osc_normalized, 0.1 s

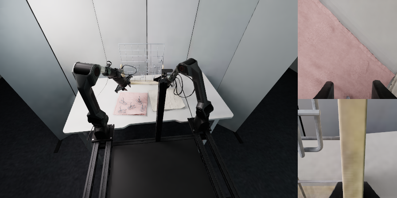R 474 -148 88, 91 -11 -41, -11 -99 1, 11. L 329 154 121, 41 -30 -86, 47 -74 48, 30. Camera -487 81 780, 71 -8 -70, -11 -99 0

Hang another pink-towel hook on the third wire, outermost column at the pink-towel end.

[0.000, 0.000, 0.000, 0.000, 0.000, 0.000, 1.00, -0.051, 0.039, -0.023, 0.055, 0.149, 0.079, 0.39]
